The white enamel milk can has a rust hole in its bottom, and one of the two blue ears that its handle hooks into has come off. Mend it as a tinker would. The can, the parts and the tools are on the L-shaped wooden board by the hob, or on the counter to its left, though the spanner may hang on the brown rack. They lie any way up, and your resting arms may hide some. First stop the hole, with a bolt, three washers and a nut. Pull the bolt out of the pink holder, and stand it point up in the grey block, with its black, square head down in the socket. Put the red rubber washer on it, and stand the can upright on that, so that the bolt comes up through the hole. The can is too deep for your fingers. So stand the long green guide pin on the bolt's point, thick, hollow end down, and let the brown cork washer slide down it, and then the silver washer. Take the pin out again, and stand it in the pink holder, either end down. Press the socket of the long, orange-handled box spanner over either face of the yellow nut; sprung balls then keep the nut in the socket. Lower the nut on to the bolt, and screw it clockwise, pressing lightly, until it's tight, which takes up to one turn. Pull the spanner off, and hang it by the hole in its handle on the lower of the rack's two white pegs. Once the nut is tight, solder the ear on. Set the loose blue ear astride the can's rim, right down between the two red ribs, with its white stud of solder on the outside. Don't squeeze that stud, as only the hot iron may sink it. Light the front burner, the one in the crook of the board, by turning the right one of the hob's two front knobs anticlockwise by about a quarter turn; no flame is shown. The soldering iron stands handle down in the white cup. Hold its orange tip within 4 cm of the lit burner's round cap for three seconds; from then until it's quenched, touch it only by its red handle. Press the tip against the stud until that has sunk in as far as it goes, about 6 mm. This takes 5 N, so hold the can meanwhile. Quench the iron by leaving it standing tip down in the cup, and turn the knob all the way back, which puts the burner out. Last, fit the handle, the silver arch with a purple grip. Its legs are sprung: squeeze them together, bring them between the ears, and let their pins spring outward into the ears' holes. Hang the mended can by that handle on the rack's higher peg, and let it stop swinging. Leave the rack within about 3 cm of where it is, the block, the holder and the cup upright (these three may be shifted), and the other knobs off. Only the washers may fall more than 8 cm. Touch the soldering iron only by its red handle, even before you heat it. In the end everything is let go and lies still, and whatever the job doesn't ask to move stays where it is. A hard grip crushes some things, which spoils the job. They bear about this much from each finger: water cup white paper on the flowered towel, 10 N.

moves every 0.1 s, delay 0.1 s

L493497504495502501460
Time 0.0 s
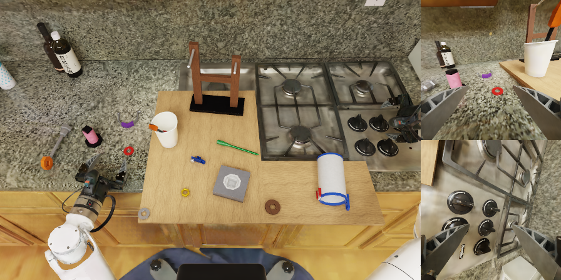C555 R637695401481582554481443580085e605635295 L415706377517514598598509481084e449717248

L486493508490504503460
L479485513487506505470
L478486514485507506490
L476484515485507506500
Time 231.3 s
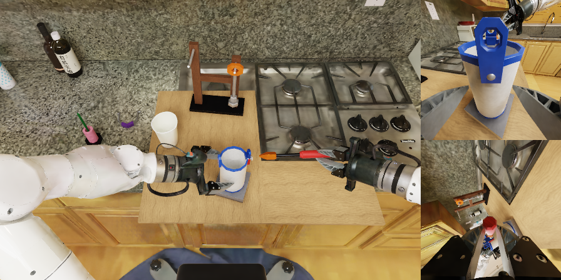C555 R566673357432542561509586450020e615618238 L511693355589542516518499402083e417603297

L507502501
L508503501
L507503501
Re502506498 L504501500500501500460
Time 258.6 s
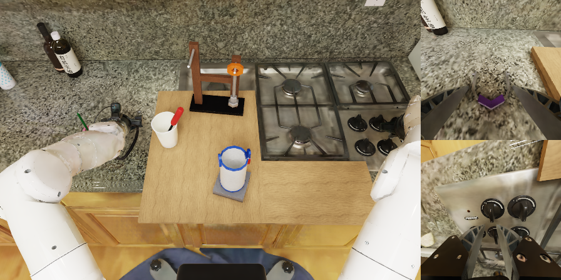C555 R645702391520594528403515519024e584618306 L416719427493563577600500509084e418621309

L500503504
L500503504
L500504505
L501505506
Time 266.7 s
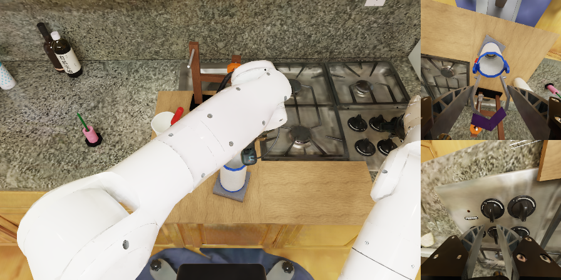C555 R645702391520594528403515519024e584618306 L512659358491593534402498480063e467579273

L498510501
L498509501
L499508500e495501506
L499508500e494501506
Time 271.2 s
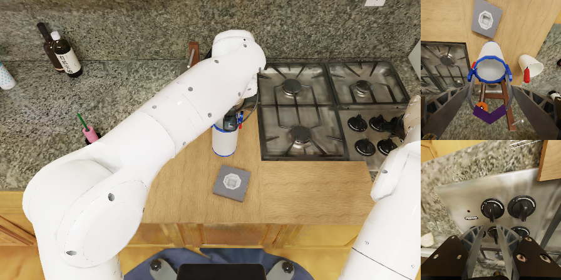C555 R645702391520594528403515519024e584618306 L506651384497589546400498498073e461583285

L487497527504503499500e485507516
L489497530504505499500
L489497525503503499500
L486498525503503499500
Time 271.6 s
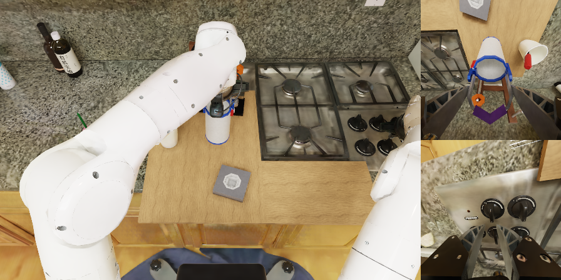C555 R645702391520594528403515519024e584618306 L500651394499586551400498503073e457586291

L484498529504504499500
L483499525503502499500
L483500521503502499500
L481499522503503499500
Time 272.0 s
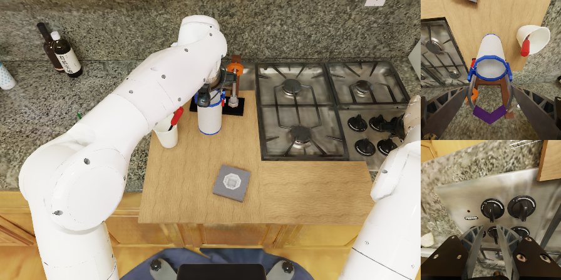C555 R645702391520594528403515519024e584618306 L495651404503584554400498508073e452589295

L485500514e486507509
L485500511e486506507
L488500510502501499500
L485499511
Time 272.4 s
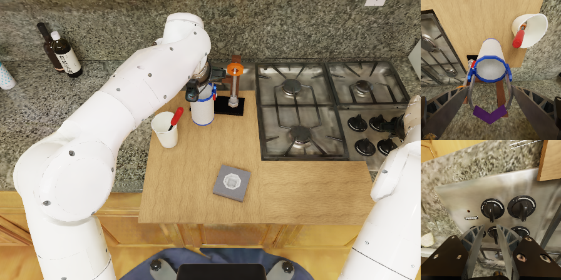C555 R645702391520594528403515519024e584618306 L488652409503583556401497510073e448592298

L492500506
L494500505500501499500
L492499506
L491498507
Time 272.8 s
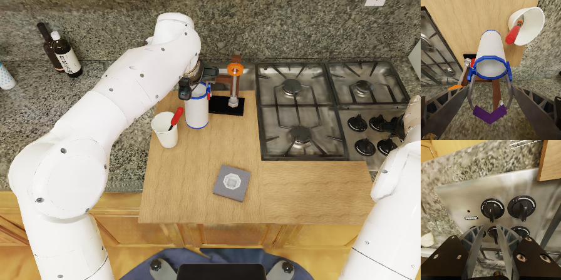C555 R645702391520594528403515519024e584618306 L484652411504583556401498511073e445593299

L493498505502500499500
L493499505
L493499504
L494499505
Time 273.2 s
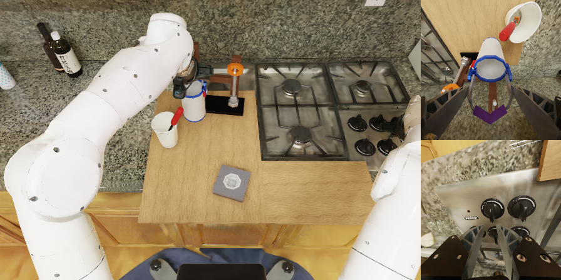C555 R645702391520594528403515519024e584618306 L482653413505582557401498512073e443593299

L495499504
L497498503
L499498502
L499498502
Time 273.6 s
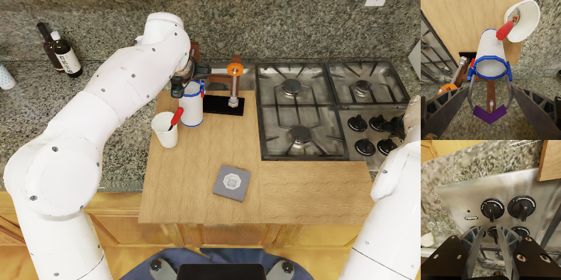C555 R645702391520594528403515519024e584618306 L481653413505582557401498511073e443594300

L499498501
L499498501
L500498501
L500498501
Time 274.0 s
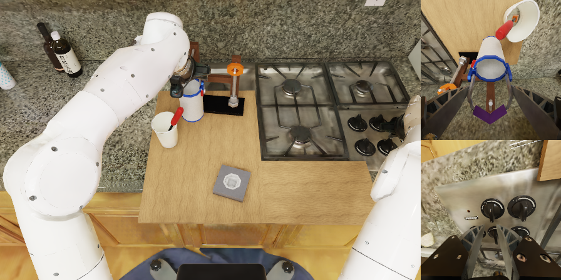C555 R645702391520594528403515519024e584618306 L480653413505582557401498511073e443594300

hold
hold
hold
hold
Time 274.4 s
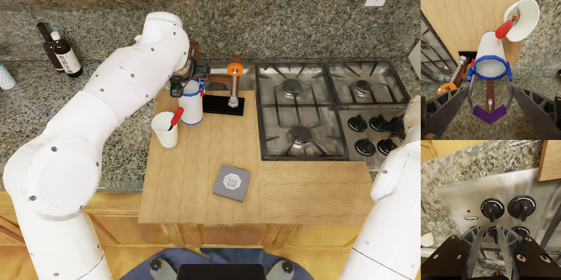C555 R645702391520594528403515519024e584618306 L480652414505582557401498511073e443594300

hold
hold
hold
hold
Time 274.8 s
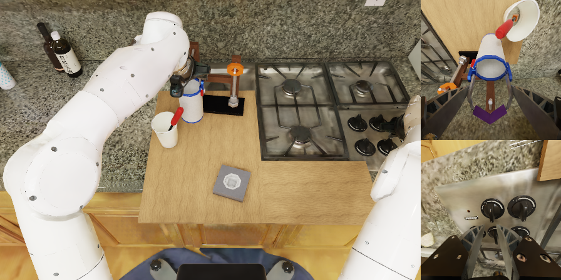C555 R645702391520594528403515519024e584618306 L480652414505582557401498511073e443594300

hold
hold
hold
hold
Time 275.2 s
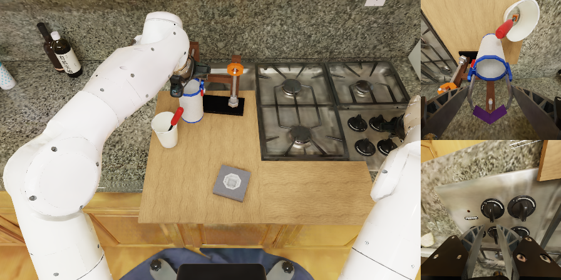C555 R645702391520594528403515519024e584618306 L480652414505582557401498511073e443594300

hold
hold
hold
hold
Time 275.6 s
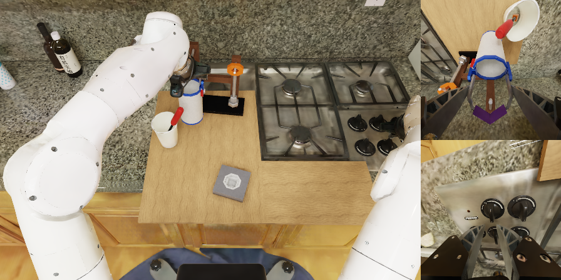C555 R645702391520594528403515519024e584618306 L480652414505582557401498511073e443594300

hold
hold
hold
hold
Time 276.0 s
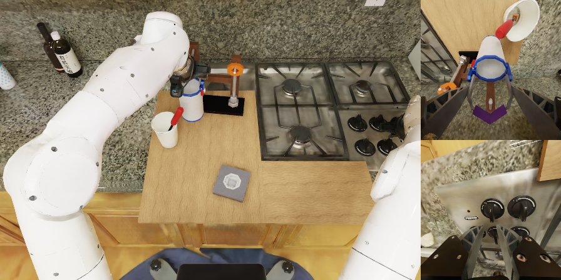C555 R645702391520594528403515519024e584618306 L480652414505582557401498511073e443594300

hold
hold
hold
hold
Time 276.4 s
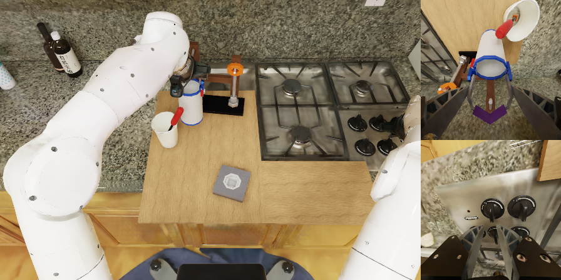C555 R645702391520594528403515519024e584618306 L480652414505582557401498511073e443594300

hold
hold
hold
hold
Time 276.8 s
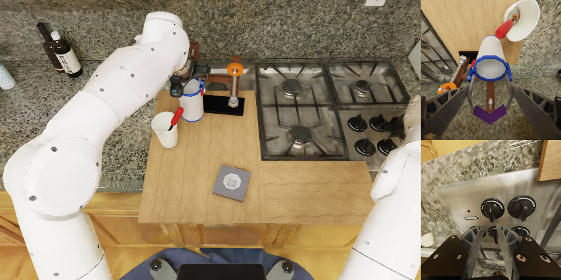C555 R645702391520594528403515519024e584618306 L480652414505582557401498511073e443594300

hold
hold
hold
hold
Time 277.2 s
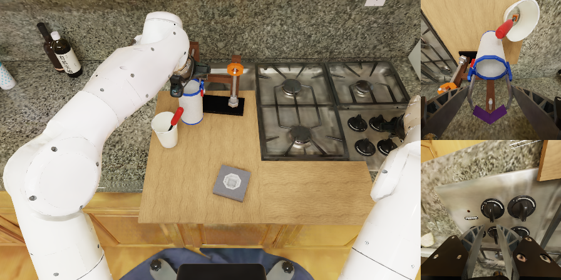C555 R645702391520594528403515519024e584618306 L480652414505582557401498511073e443594300

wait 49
L501501507501499501500
L501501514503497502500
L501503518502497502500
L501503518
L501503518
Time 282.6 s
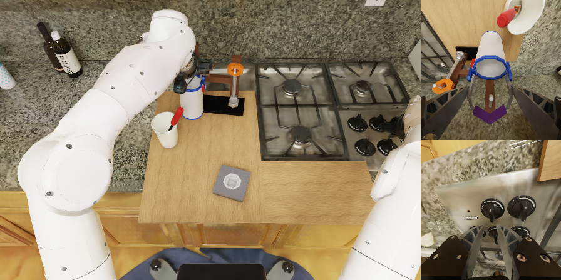C555 R645702391520594528403515519024e584618306 L481652420502581559400496508073e447597303

L501503518
L501503511
L500504507
L501506506
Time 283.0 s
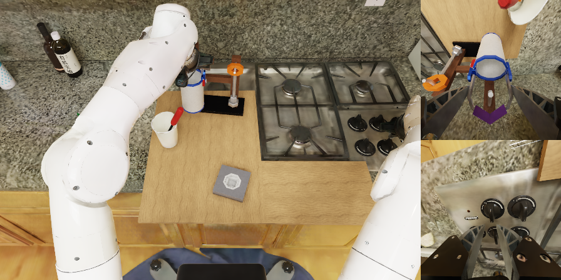C555 R645702391520594528403515519024e584618306 L481653425502580560400496508073e451601307

L500508505
L500509502
L500509501
L499510500
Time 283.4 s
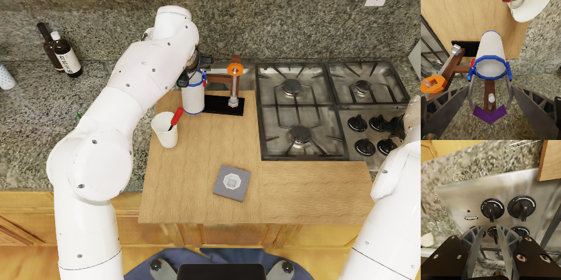C555 R645702391520594528403515519024e584618306 L482655426502580560400496508073e451602308

L499507500
L498507500
L499509500
L499508500e502497498
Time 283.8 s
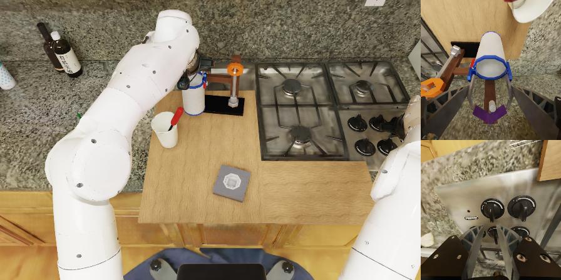C555 R645702391520594528403515519024e584618306 L482658426502580560400496508073e451602308

L499504500500500500514e503497498
L500503499500500501509
L500505498499500501505
L500504499
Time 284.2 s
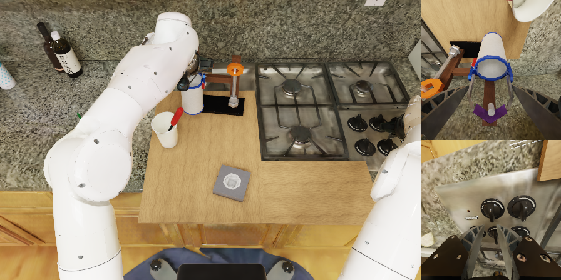C555 R645702391520594528403515519024e584618306 L482658426502580560400497508082e451602308

L499504499
L499503500
L500503500
L500502499
